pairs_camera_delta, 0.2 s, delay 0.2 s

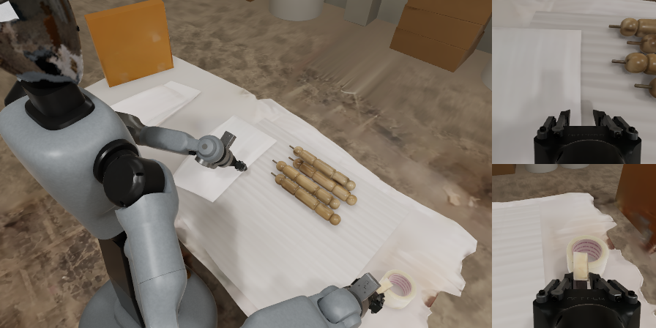R 390 370 956, 63 15 76, 53 63 -57, 26. L -15 10 1374, 37 20 91, 78 47 -42, 39. Camera 1077, -1 -66 -75

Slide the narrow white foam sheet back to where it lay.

R: position x=+8 y=-2 z=+2 rotation rx=-0.1 ry=+0.2 rz=+0.0 grip=-26 | L: position x=+2 y=+2 z=+5 rotation rx=-0.1 ry=+0.0 rz=-0.1 grip=+1
